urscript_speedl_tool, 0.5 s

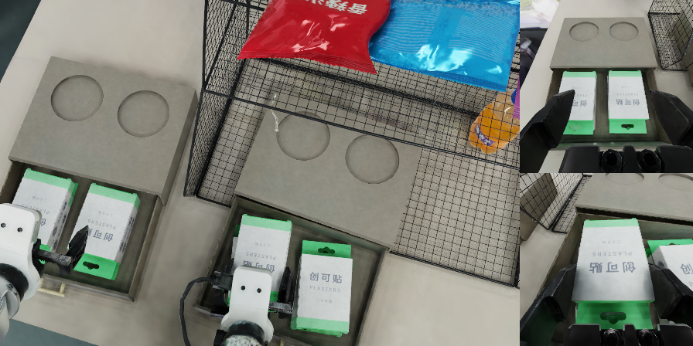R -2 885 188, 15 50 85, 99 -1 -17, 72. L -268 802 233, 20 58 79, 97 0 -25, 81. Camera 934, 0 94 35, 100 0 0

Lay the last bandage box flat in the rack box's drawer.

speedl(in_tool([0.000, 0.001, 0.000, 0.00, 0.00, 0.00]), a=5) # right
rq_move(51) # right
speedl(in_tool([0.000, 0.000, 0.000, 0.00, 0.00, 0.00]), a=5) # left
rq_move(0) # left
